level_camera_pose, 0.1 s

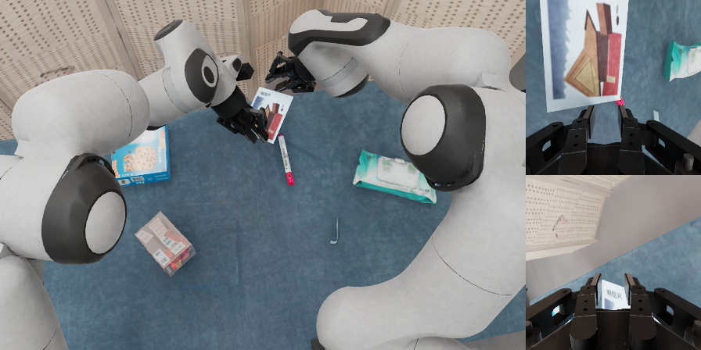R 34 879 682, -62 76 19, 72 65 -24, 28. L -14 882 525, 50 84 -21, 80 -55 -26, 28. Camera 999, 0 90 43, 100 0 0
R509720421438576519572565476028 L496721381550584479580445474028

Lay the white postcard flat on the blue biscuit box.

R496720417439577520573564476028 L487719379553583481578444473028
